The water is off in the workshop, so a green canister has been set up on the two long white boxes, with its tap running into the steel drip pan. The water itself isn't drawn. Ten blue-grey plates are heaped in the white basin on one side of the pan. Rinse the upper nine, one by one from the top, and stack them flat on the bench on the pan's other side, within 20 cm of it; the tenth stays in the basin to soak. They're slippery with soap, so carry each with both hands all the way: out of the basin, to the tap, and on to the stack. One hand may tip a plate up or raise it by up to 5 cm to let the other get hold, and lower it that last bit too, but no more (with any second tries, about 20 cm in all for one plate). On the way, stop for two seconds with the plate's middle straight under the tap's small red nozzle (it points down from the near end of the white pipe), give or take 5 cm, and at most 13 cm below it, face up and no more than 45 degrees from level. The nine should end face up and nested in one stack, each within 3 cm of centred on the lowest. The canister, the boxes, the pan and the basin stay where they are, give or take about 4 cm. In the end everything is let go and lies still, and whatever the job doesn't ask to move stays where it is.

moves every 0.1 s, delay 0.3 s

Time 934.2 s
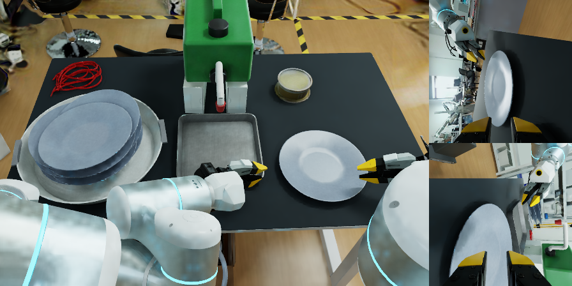C550 R594694385411542516461411522024e652578269 L531691382581540543468591474023e394667333

R489496502501501501500 L485495499500499499500
R489496502 L485495499e482490482
R490497502501502501500 L484497498499500499500
R489497502 L484496499
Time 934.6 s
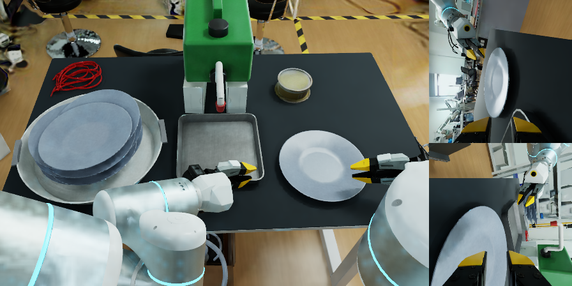C550 R589693384410540517464409522024e652580268 L524691383581539545470592474023e386664324

R489497501 L483495500500499499500
R493498501 L489496499
R493499502501502501500 L488498498
R493499502 L487497499
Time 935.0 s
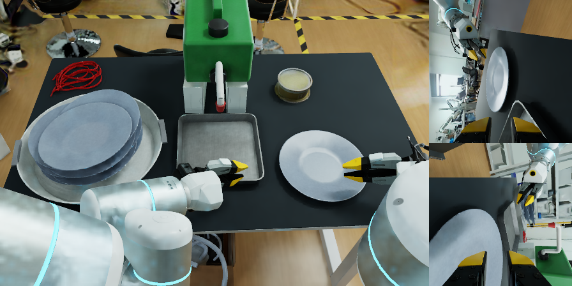C550 R583691384409538518465409521024e652581266 L519689383581538544471592475023e380660318

R489498501 L484496500
R488498501500502500500 L484495500
R488499501 L485495499500500499500
R488499500 L485495499e483480481
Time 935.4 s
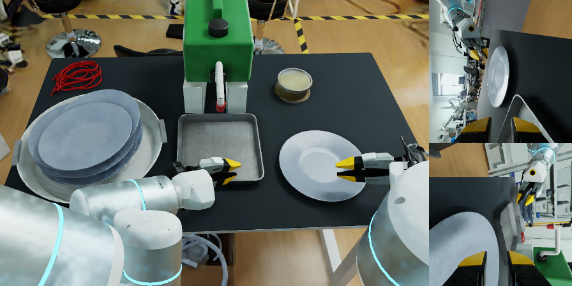C550 R579691384409537519467408521024e652582265 L515688383581537545471592475023e376657314

R489499501500502500500 L482497500e483478481
R489499502 L481500500
R493499501 L488501501
R494499501501502500500 L489498500
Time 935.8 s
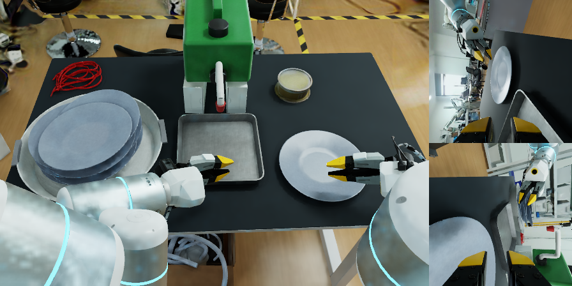C550 R572690384409537520467408521024e652583265 L509684383582536545473593476023e370650307

R493500502501503499500 L489496499500501499500
R487499500501503500500 L484496500
R487498500 L480496502
R488499500500503501500 L482495501
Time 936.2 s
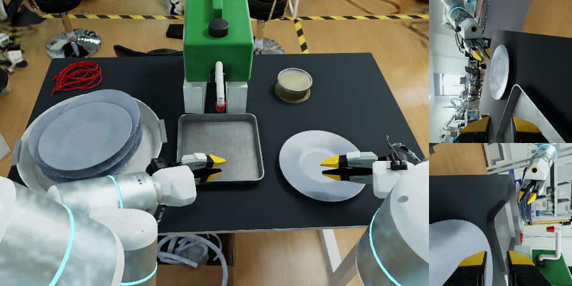C550 R568689385410537522467408521024e652585264 L505684383582536544472593476023e366644302

R489499501500503500500 L483495500
R488499500500503501500 L483496500500499499500
R488499501 L483496501e494483470
R489500501500503500500 L481497501
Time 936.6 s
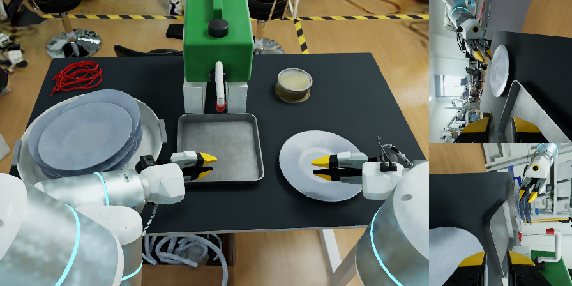C550 R562688384410537525468408521024e652587263 L499682383582536544472593476023e362637294

R488500501501504500500 L479501502500499501500
R486499500501504501500 L480499502
R487499500501504501500e500509499 L481497502
R489499501501503500500e501508501 L482495501501499500500
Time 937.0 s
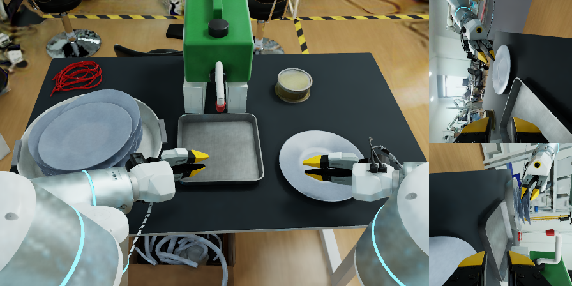C550 R556688384411536528469407522024e652590262 L494680383583535544473594477023e360630285

R487499500500503501500 L483495501e501486470
R486499501500503501500 L481496501
R486499500500503501500 L479499502
R493500501 L485500502
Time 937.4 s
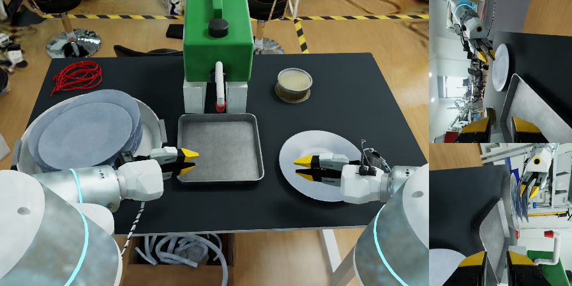C550 R551687384412535532471407522024e652595261 L488678383583534543473594479023e359624276

R493501500500503500500 L488498501500500499500
R493502502501504500500 L488496500e504490476
R485499499501504501500 L481496502
R487500500501504501500 L478498503
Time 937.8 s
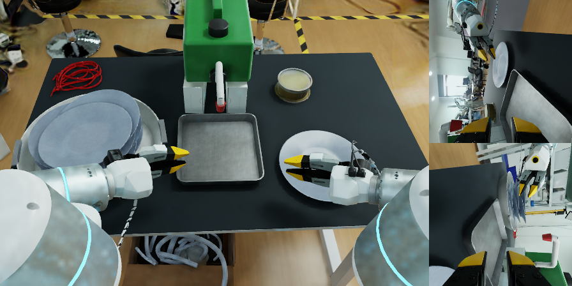C550 R546686384413534535472406522024e652600261 L483677384583534544473594479023e359619268

R487499500500504501500 L480497502501499500500
R488500501500504501500 L482496502
R487500500501504501500 L481497502
R486500500501504501500e494529497 L481497502
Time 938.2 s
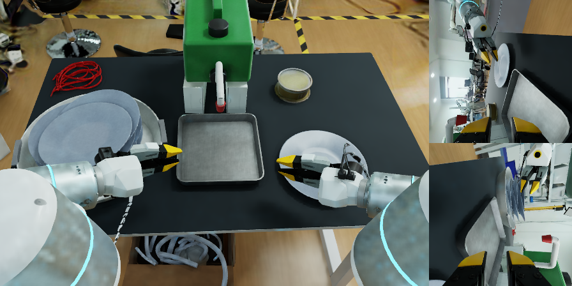C550 R540685384414533540474406522024e651607261 L478675384584533543474594480023e360615260

R486501500500504501500 L482496501500499500500e508492477
R488501500500505501500 L482496501501500499500e509494477
R488501500501505501500 L478498503
R485500500501504501500 L478499503
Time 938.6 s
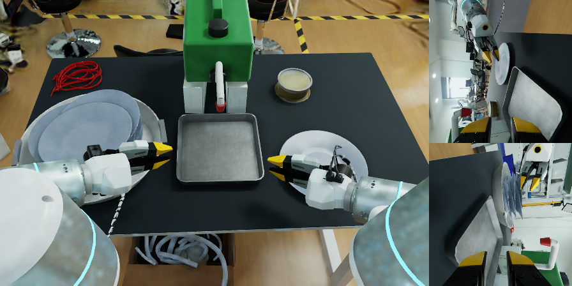C550 R534684384416531545477405522024e650617260 L473673384584532543474595481023e362610254

R486501500501504500500 L481497502
R486501500501504500500 L482496501
R485501499500504501500 L482496501501499500500
R485501499500504501500 L482497501
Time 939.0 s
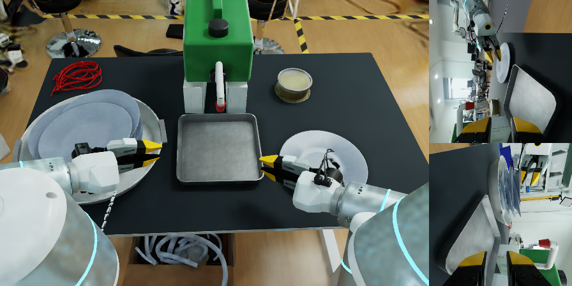C550 R529684384419530551479405522024e647629261 L467671384585531543475595482023e364607247

R485500500501504501500e485531501 L482498501500500499500
R485501500501504501500e484530501 L481498502
R488507500500504500500 L480499503
R487507499500504500500 L481498502501499500500
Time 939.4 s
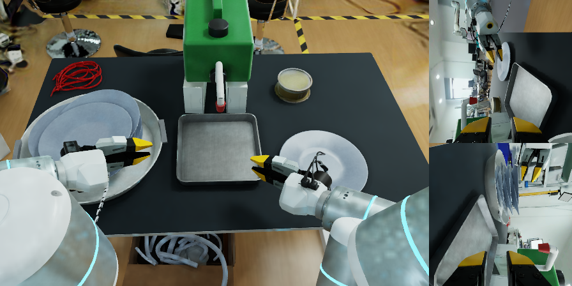C550 R522682384422528555482404522024e643641263 L461669384585530543475595483023e366603243

R486503500501503500500 L482498501
R485504499501503500500 L482498502e501485498
R486504500501504499500 L482498502501500500500e500482501
R485504500500504500500 L485499500
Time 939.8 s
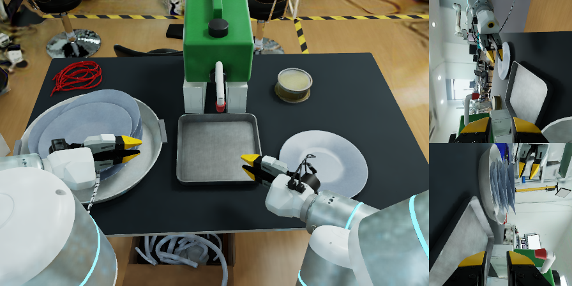C550 R517681384424526560484404521024e636653264 L455668385586529543476596484023e367600241

R484504500 L485500500
R485504500500502499500 L483501502
R485503500 L482501502500500500500
R483502499501501500500 L482501502e499487503
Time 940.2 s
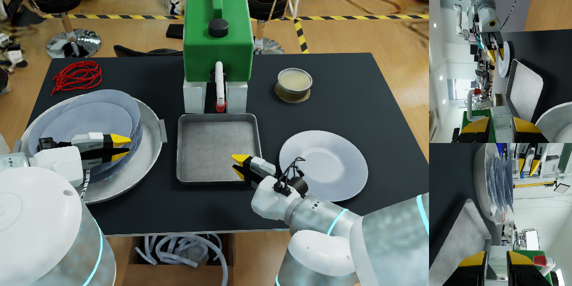C550 R511681384427524564486403521024e629664268 L449667385586528543476596485023e368595240

R485503500501502499500 L481501502501500500500e499485505
R486505500e482519518 L484502500
R484503500500502499500e483518520 L486504500
R485502501 L485503501500500499500
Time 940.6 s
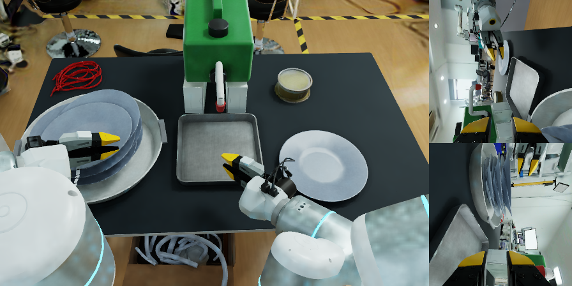C550 R505680383429524566486403520024e622672274 L442666386586527543476596487023e368593240

R483503499 L484502502
R484503500e485513518 L483502502e498486507
R484503500 L482503502e497484509
R484503500500499498500 L485505500499501500500
